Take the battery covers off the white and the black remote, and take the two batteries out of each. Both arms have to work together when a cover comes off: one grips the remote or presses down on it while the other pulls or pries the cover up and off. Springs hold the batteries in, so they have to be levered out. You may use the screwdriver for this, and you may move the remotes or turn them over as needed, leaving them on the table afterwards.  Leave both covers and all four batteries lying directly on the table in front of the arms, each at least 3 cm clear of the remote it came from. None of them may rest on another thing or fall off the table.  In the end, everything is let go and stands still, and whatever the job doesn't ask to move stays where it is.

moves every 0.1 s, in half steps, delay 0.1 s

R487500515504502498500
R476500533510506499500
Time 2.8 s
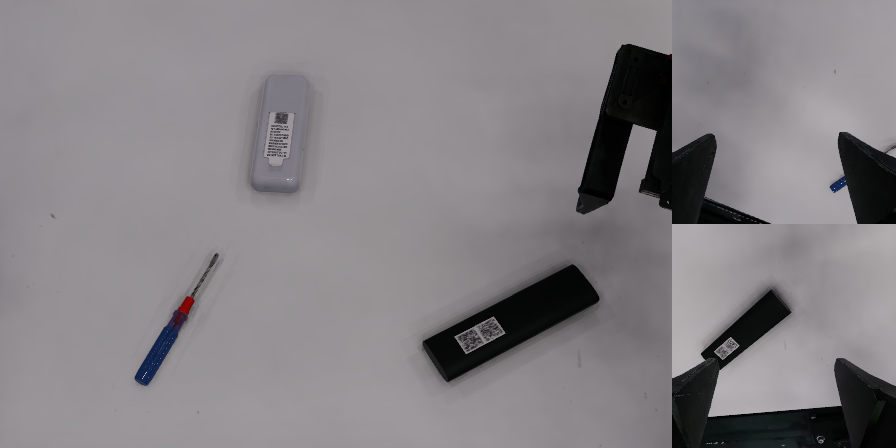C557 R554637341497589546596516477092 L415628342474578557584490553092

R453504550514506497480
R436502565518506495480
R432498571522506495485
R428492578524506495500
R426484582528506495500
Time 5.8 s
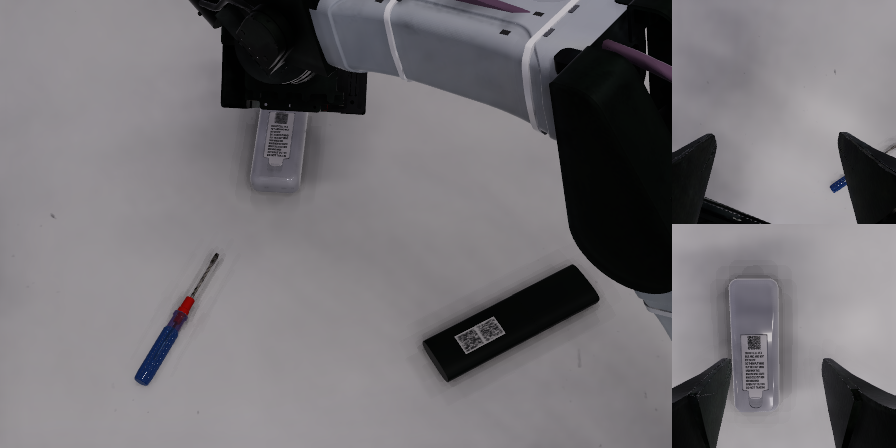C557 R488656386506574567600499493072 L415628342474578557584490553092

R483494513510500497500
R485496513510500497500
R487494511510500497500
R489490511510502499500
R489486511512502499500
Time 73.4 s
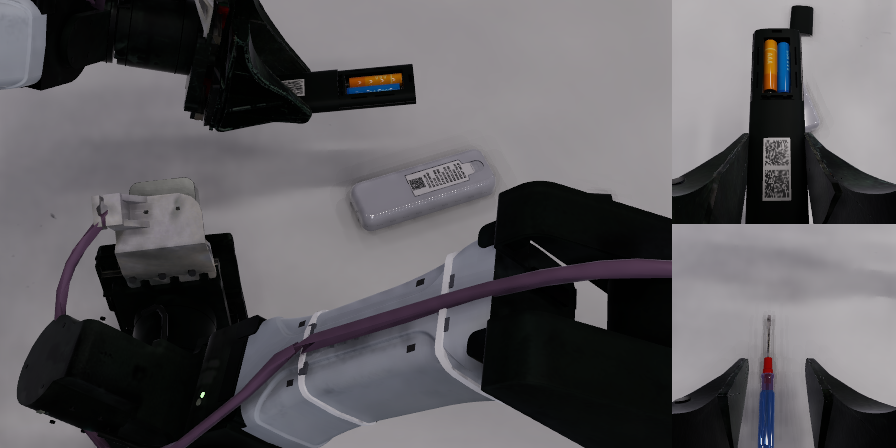C557 R467656343489525596599497512046 L491636372596527503504498400040

R498506500498500500500
R498508498498502500500
R492512496500504502500
R484514495500506504500
R480512497500506506500
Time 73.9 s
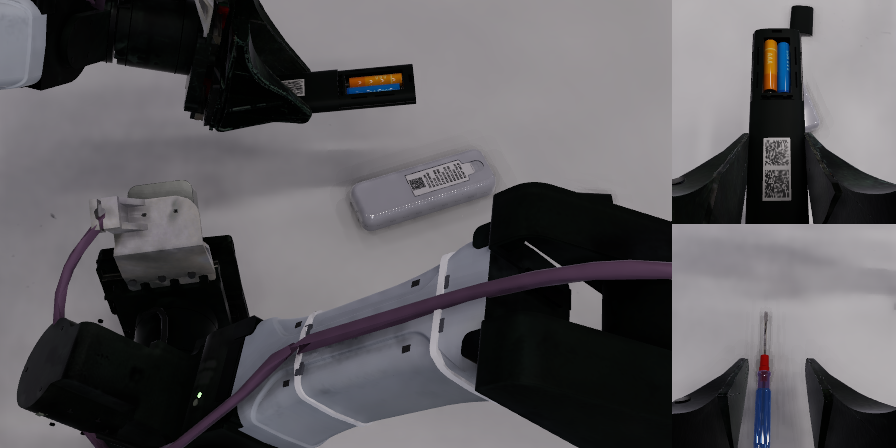C557 R466658343490526596599495511046 L491636372596527503504498400040

R480508495502504508500
R486514495501504510500
R488520495503502510500
R488516495503502510500
R488516495503502510500
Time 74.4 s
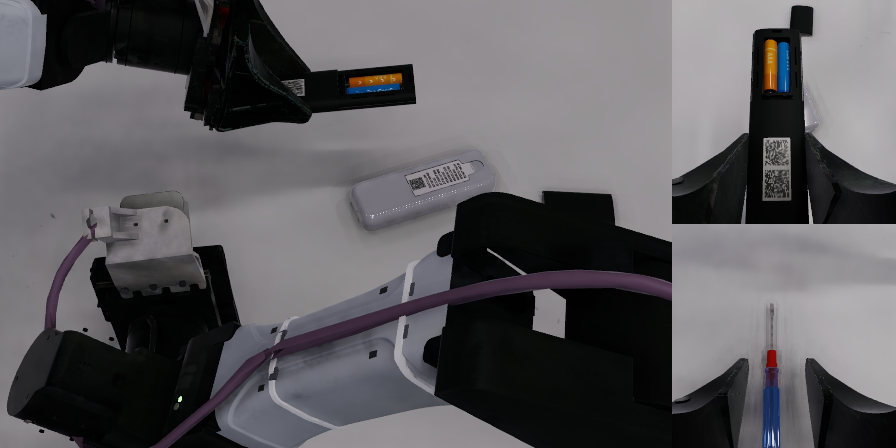C557 R465663343491527596599494510046 L491636372596527503504498400040

R492514496503502510500
R492514494503502510500
R494514494504502508500
R496516494504502506500
R498518494504502506500
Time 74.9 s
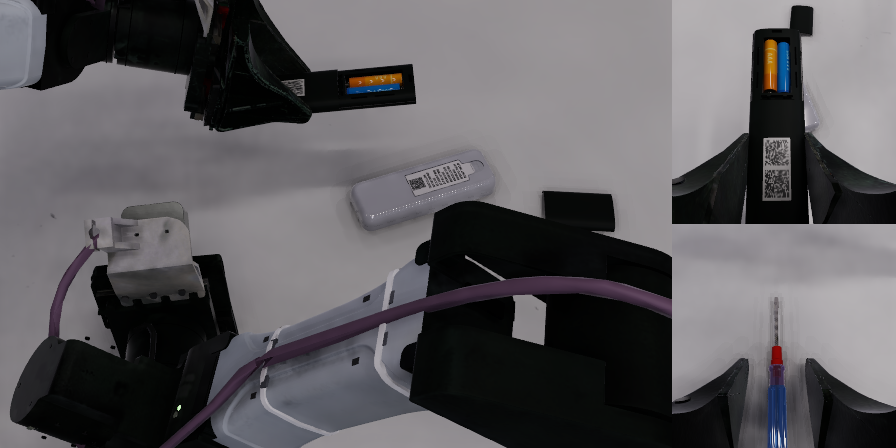C557 R464665344491527596599495510046 L491636372596527503504498400040

R498514494504502506500
R500512494504502506500
R502510492
R502508492
R504508492
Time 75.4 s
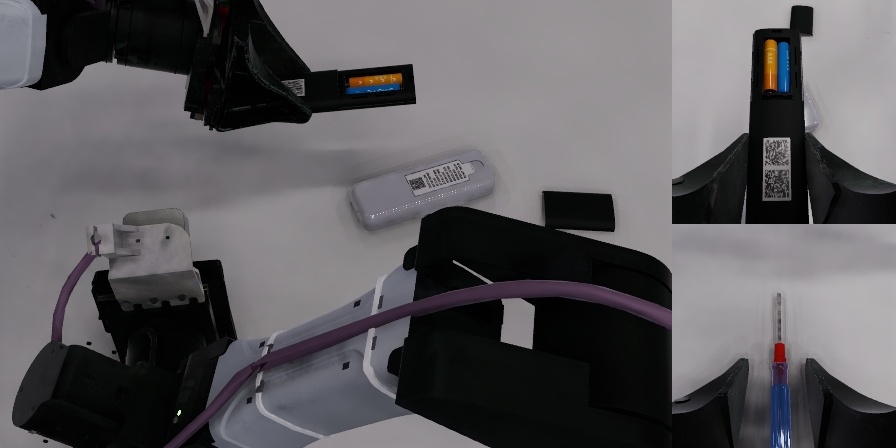C557 R464667344491527596599496510046 L491636372596527503504498400040

R504508492502502502460
R504508492502502502460
R504508492502502502465
R504508492502502502487
R504506494502502500487
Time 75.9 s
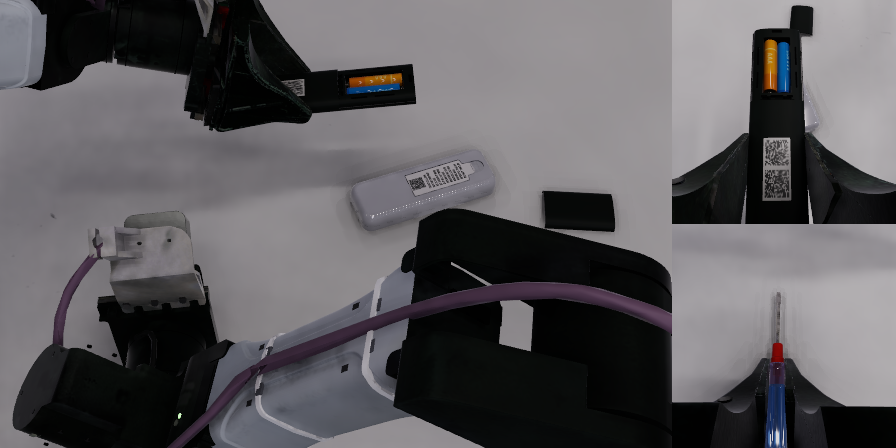C557 R464667343491526596599497510013 L491636372596527503504498400040

R504506498500502500487
R504506500
R504508500
R502508500
R502506500
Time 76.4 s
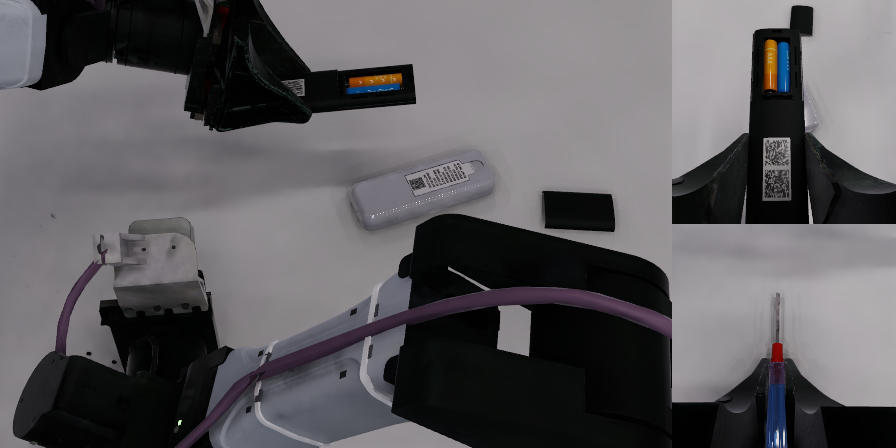C557 R464667343492525597600499509013 L491636372596527503504498400040

R502506500
R502506498
R502506500
R502506500
R502506500
R500504500
R500504500
R500504500
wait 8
R502502498
R502500496
R504494494500498498490
R504490492
R507482486500500496490
R509474482
R505458474500500500490
R500444468499500510490
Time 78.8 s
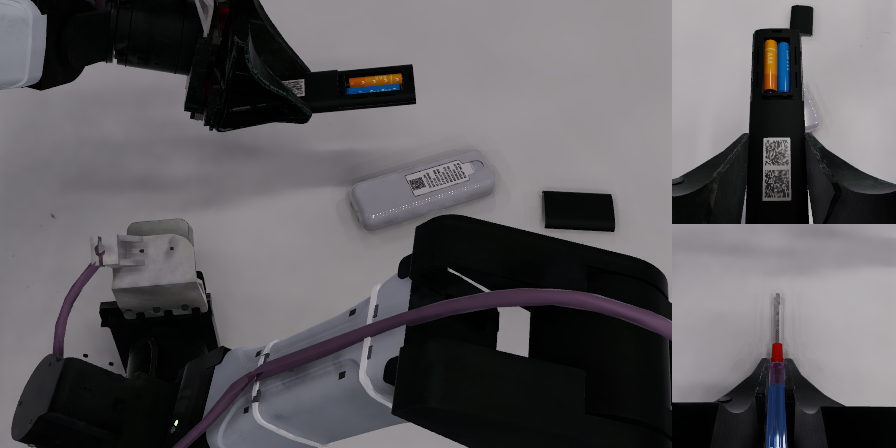C557 R465667342493525597600495508013 L491636372596527503504498400040

R496430460499502516490
R492416454497502524490
R496410460492508530490
R502404466488512537490
R527400487486522535490
